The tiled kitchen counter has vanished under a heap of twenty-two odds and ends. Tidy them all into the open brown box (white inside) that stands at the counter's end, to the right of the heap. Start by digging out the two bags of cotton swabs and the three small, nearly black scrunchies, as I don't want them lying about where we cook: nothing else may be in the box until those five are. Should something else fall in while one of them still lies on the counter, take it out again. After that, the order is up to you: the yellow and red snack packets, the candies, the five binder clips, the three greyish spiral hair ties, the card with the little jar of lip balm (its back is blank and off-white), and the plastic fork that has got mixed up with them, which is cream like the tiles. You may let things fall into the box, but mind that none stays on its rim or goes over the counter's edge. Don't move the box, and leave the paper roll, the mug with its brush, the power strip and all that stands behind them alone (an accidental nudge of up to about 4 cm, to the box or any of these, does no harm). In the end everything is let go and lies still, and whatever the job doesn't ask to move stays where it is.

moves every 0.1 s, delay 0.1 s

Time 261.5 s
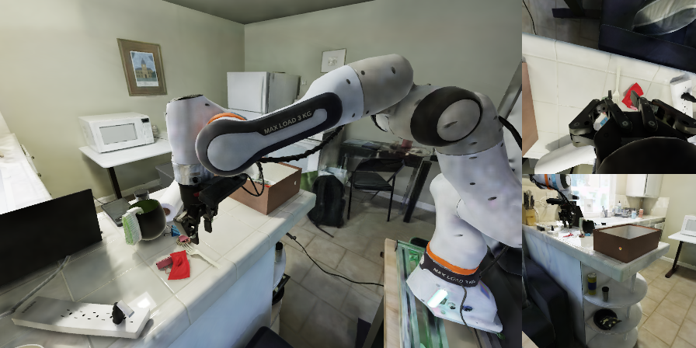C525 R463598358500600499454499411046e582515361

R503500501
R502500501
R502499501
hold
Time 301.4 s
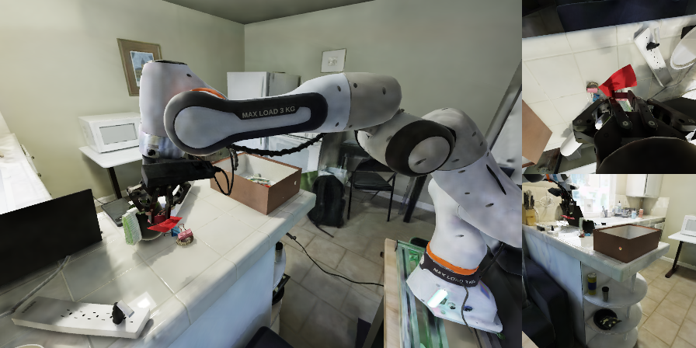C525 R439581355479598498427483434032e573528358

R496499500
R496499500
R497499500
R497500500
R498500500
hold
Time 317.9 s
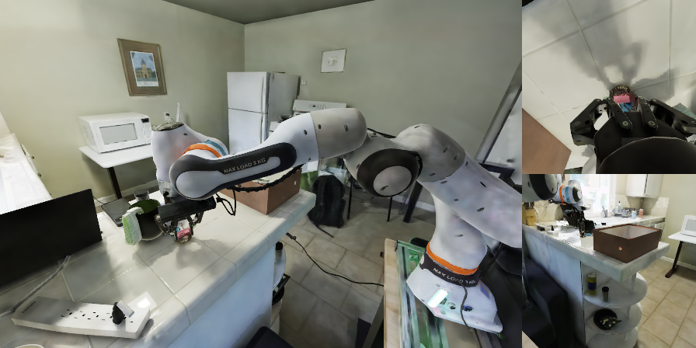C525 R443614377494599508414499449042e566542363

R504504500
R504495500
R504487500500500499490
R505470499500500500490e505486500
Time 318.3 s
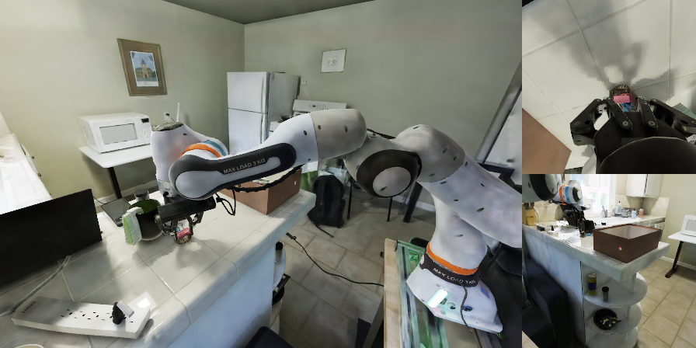C525 R442614377494600508414499449042e566542363

R505454498500500501490
R506436498500500503490
R508423497499500504490
R512422505500499503490
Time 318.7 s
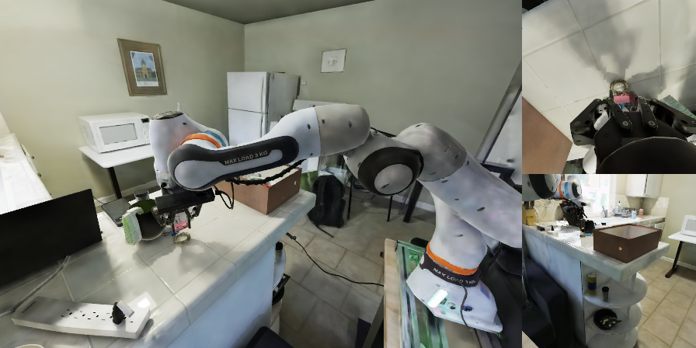C525 R441605377491599509414497449042e567540363

R516426513500498502490
R519445526
R520463537500496498490
R521477543500495497490
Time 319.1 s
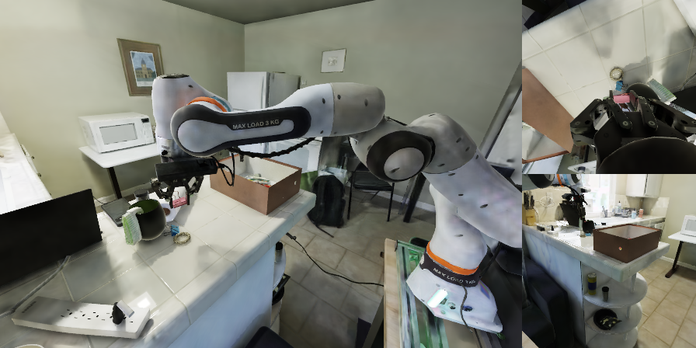C525 R442586381487599511414494449042e570533364

R522485546500495496490
R522486545499494496490
R523486543499494496490
R523484542499494497490
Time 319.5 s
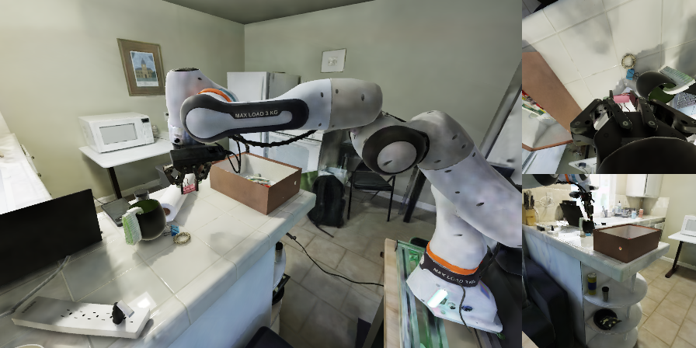C525 R445584396488599512415496447042e571531369

R523483541499494497490
R524483540499494498490
R524483540499493499490
R524484540498493500490
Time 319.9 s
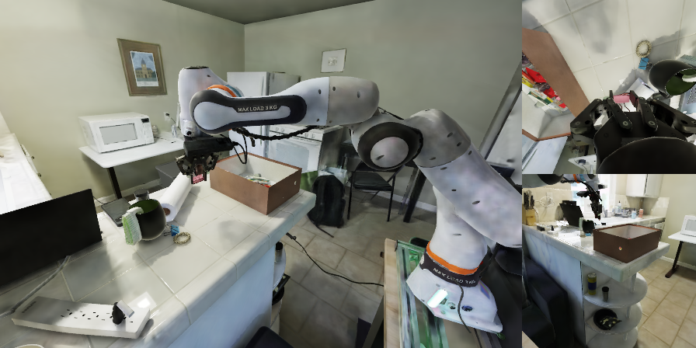C525 R449582411489599513417498445042e572530374

R523484539498493501490
R521485540498493502490
R520486539498493502490
R519488538498494503490
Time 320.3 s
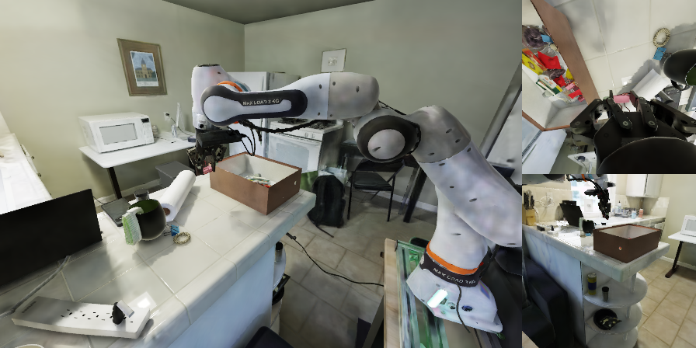C525 R454579425488598514419499442042e575528379

R518490537498494503490
R518492538497493503490
R517492537497493503490
R517493538497493504490
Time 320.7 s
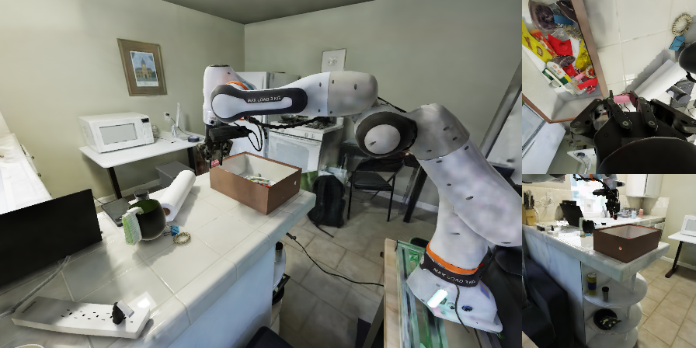C525 R458579439487598515421499439042e577527383

R516494538498494504490
R515496537498494504490
R514497537498494504490
R513499537498494504490
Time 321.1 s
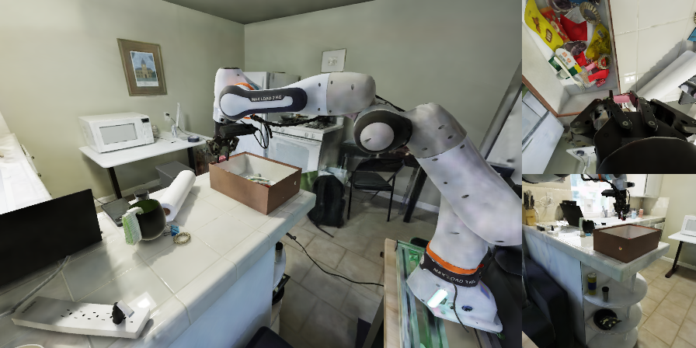C525 R463579453485598515422498437042e579527388

R512500538498494504490
R509502535498494504534
R506502531498494504534
R501497519498495504534
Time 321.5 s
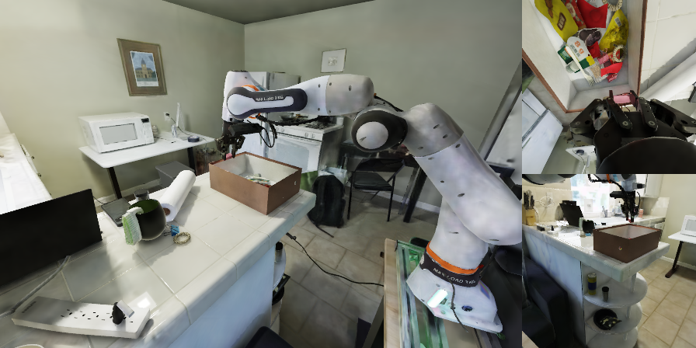C525 R468581465484598514424497435046e581528393

R496492508498496504525
R491490490498496504516
R488491476498495503507
R487492462497495502500
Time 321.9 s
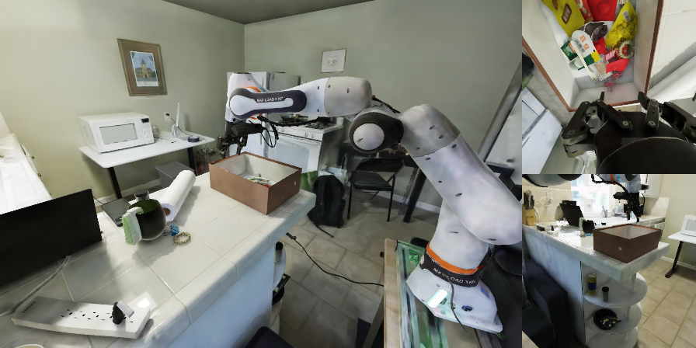C525 R469582469483598514425496434075e581529395

R487492453497495501500
R490492449497496501500
R494493447497496500500
R497493447497496499500
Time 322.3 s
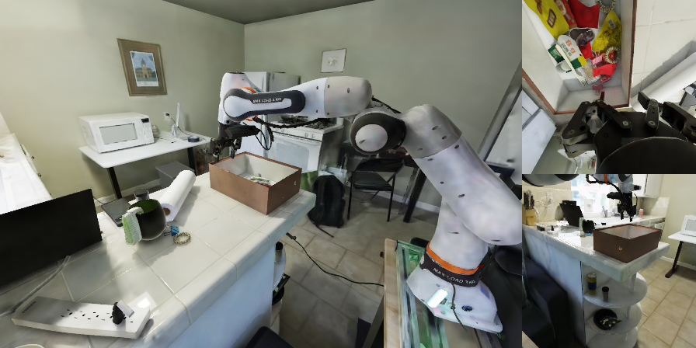C525 R463582457483598512428496431075e579528391

R499492448497496499500
R500494449497497498500
R501496448497497498500
R502497449497497498500
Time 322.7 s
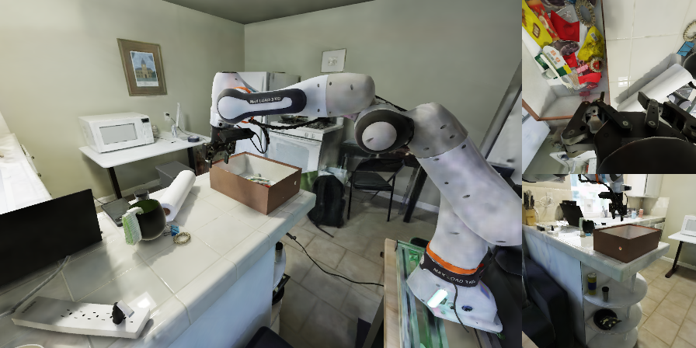C525 R458583443483598510430495429075e578526386

R503499449497496497500
R503500449497496497500
R503500450497496497500
R504502450497496496500
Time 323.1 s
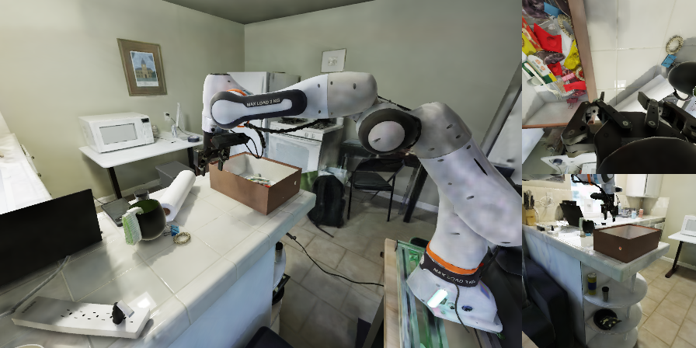C525 R455585429485599507433495426075e577525381

R504503450497496496500
R504503451497497496500
R503505452497497496500
R502507452498497496500
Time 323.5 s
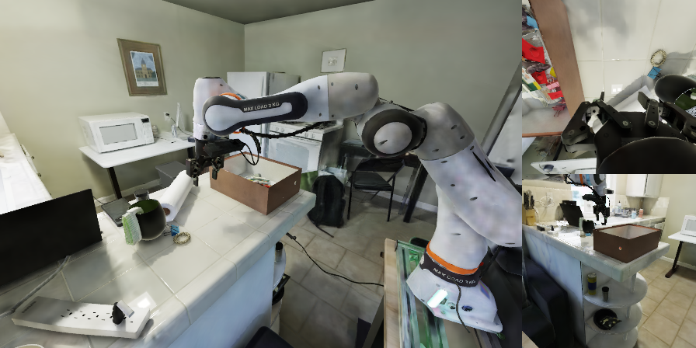C525 R452588415487599505435495424075e576526377

R501508454498496496500
R500509454498496496500
R499510455498497496500
R498509455498497496500
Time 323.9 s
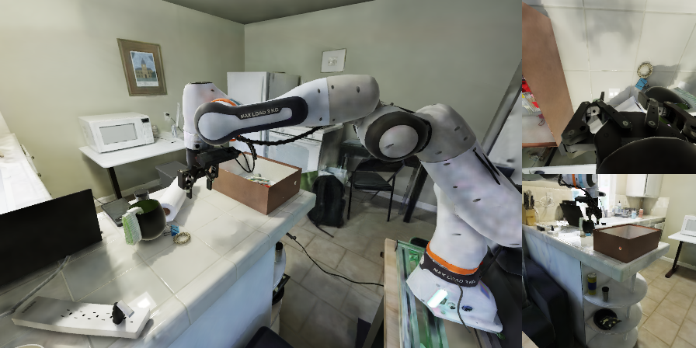C525 R450592401490599503438496422075e575527373

R497508457498497497500
R497502469498498498500
R497501474499498498500
R498499477
